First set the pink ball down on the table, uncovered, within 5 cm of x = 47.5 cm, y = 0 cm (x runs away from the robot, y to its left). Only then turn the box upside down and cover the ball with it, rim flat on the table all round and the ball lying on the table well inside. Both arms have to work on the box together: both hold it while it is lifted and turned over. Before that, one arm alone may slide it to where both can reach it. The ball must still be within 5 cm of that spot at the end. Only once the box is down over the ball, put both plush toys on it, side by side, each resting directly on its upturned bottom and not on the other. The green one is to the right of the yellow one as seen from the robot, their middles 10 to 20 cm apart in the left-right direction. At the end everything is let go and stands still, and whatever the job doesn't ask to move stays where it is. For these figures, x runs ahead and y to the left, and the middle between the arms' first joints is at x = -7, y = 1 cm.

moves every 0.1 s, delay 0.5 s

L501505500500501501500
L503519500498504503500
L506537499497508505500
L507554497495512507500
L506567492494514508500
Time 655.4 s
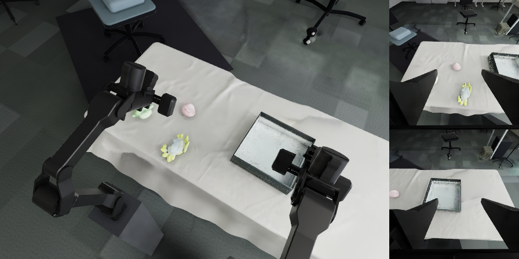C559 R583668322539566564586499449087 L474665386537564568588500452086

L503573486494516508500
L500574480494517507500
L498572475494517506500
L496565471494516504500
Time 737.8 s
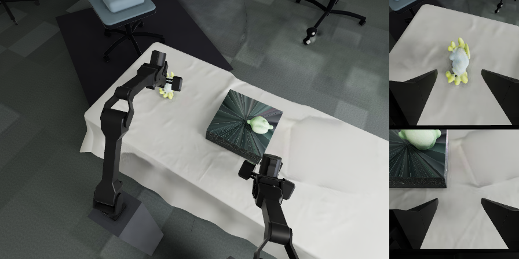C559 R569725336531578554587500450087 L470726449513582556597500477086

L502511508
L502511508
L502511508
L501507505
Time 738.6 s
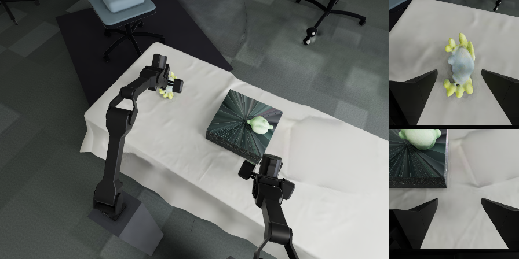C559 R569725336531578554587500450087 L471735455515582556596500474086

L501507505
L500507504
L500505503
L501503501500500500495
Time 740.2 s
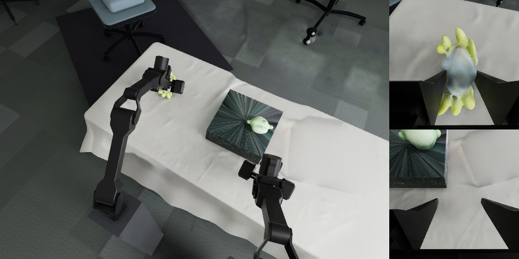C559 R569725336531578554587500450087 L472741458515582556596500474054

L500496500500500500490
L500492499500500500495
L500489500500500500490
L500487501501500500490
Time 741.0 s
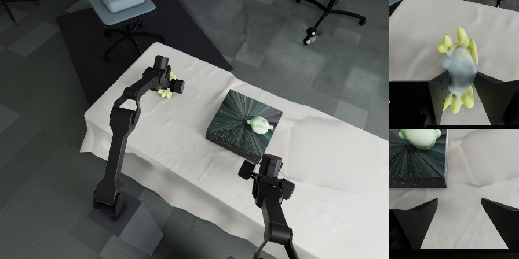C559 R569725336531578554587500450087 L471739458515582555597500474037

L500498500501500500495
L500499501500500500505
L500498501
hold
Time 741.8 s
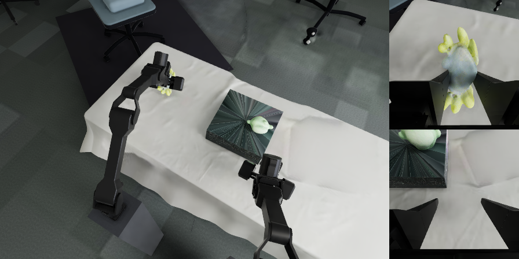C559 R569725336531578554587500450087 L471735458515582556597500474036

L543489482500509500500
L581479462500516500500
L609470440500523500500
L618466420500526500500
L611466408500526500500
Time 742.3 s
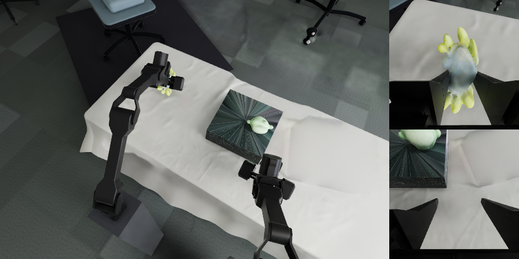C559 R569725336531578554587500450087 L472735458515582555596500474036

L593469407500524500500
L568475420500520500500
L538484449500512500500
L514494479500505500500
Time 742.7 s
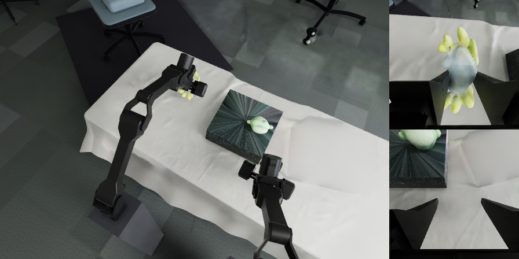C559 R569725336531578554587500450087 L499727445525582552590500456036

L501500497
L498501502
hold
hold
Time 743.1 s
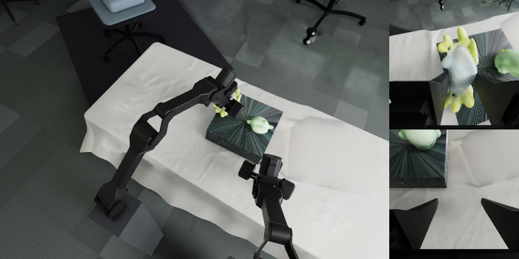C559 R569725336531578554587500450087 L541714409543582539568500427036

hold
L500506500
L500511500
L501515500
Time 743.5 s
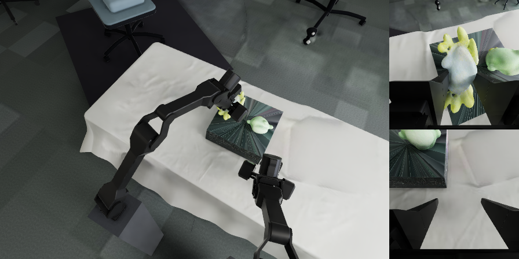C559 R569725336531578554587500450087 L542713406543582538566500425036

L501515501
L500515501
L501515500
L500509500500500500540
L500504501500500500540
L500501501500499500539
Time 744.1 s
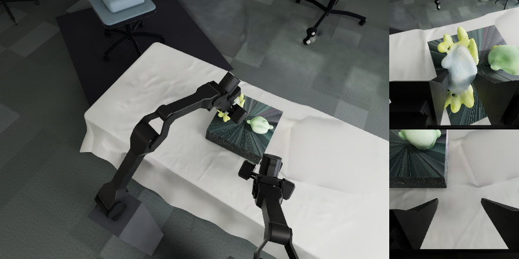C559 R569725336531578554587500450087 L542717406543582538566500425036

L500500500500500500517
hold
hold
hold
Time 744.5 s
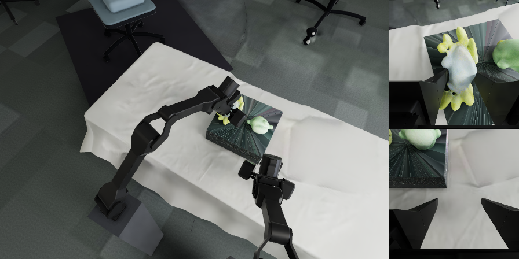C559 R569725336531578554587500450087 L542722406543582538566500425059

hold
L499495499
L497489497
L496486496
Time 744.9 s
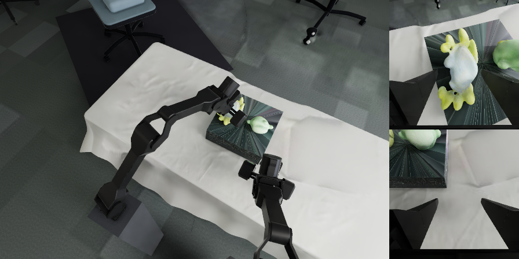C559 R569725336531578554587500450087 L542722406543582539567500425085

L496486497
L496487497
L496486497
L496486497
L496486497
L496486497
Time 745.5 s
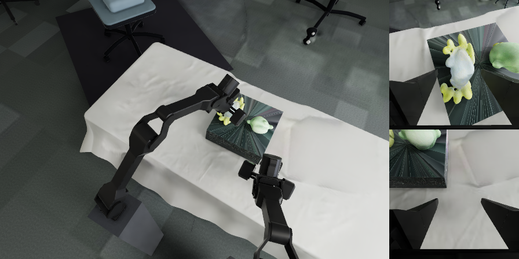C559 R569725336531578554587500450087 L541718406543581539567500425085

L496486497
L496486497
L496486497
L496485497
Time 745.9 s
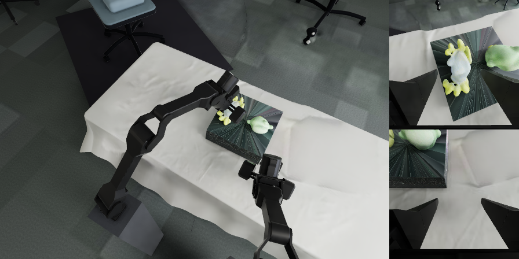C559 R569725336531578554587500450087 L540712404543582539567500425085

L496486497
L496486497
L496486497
L497492498
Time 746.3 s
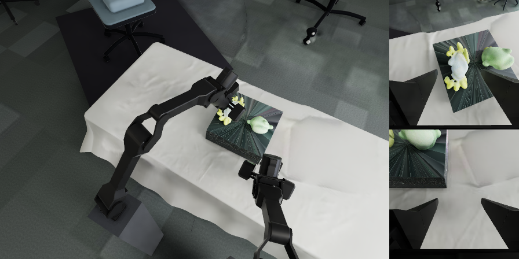C559 R569725336531578554587500450087 L538706403543582539567500425085

L499498499
hold
hold
hold
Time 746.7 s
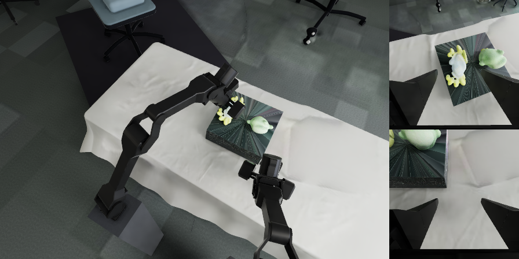C559 R569725336531578554587500450087 L537701402543582539567500425085

hold
hold
hold
hold
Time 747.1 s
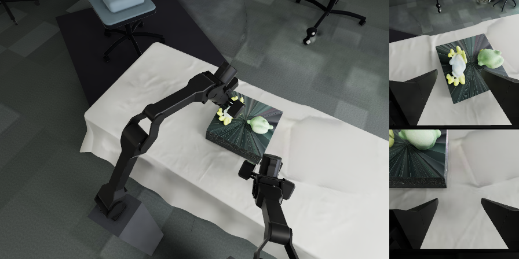C559 R569725336531578554587500450087 L537699401543581539567500425085

hold
hold
hold
hold
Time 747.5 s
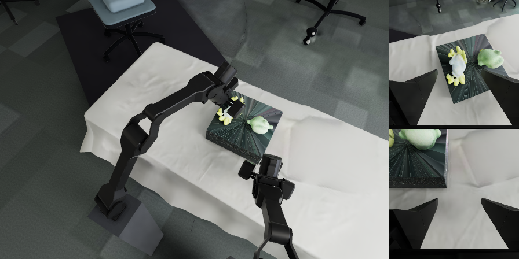C559 R569725336531578554587500450087 L537699401543581539567500425085

hold
hold
hold
hold
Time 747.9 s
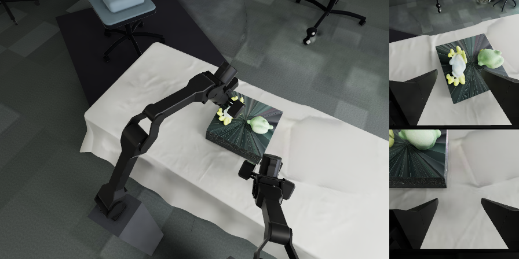C559 R569725336531578554587500450087 L537699402543581539567500425085

done
